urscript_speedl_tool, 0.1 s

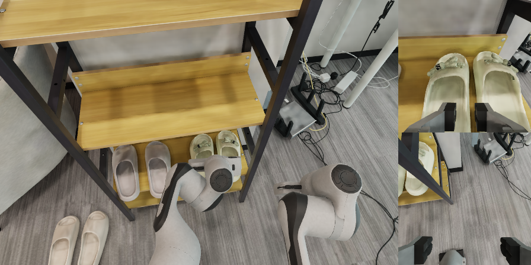R 340 818 313, 0 97 26, 100 1 0, 77. L 61 913 482, -2 77 64, 100 -2 6, 20. Camera 1328, 0 83 56, 100 0 0

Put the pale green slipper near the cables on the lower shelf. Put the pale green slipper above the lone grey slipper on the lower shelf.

speedl(in_tool([0.000, 0.000, 0.000, 0.00, 0.00, 0.00]), a=5) # right
rq_move(1) # right
speedl(in_tool([-0.060, -0.048, -0.151, 0.04, -0.14, 0.10]), a=5) # left
rq_move(178) # left
